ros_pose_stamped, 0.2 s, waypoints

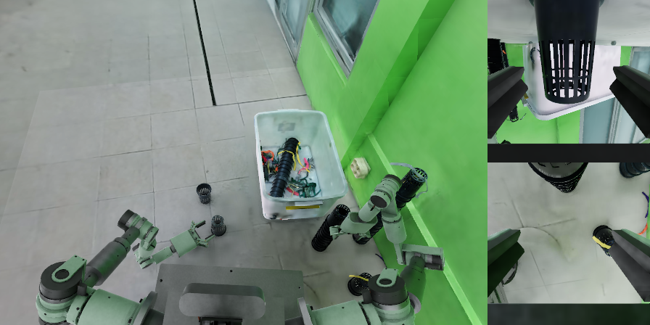R 332 -447 348, 0 1 -100, 0 -100 -1, 75. L 452 127 75, 60 -79 -13, 79 61 0, 74. Camera -100 -26 1482, 56 0 -83, 4 -100 3
right_pose: {position: {x: 0.3322, y: -0.4471, z: 0.3479}, orientation: {x: -1.000, y: 0.001, z: 0.000, w: 0.007}}
right_gripper: {position: 0.0754}
left_pose: {position: {x: 0.4521, y: 0.1267, z: 0.0749}, orientation: {x: 0.333, y: 0.675, z: -0.293, w: 0.590}}
left_gripper: {position: 0.0739}

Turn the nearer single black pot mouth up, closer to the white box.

right_pose: {position: {x: 0.3321, y: -0.4472, z: 0.3478}, orientation: {x: -1.000, y: 0.001, z: 0.000, w: 0.007}}
left_pose: {position: {x: 0.4628, y: 0.1071, z: 0.0749}, orientation: {x: 0.331, y: 0.675, z: -0.292, w: 0.591}}
left_gripper: {position: 0.0754}
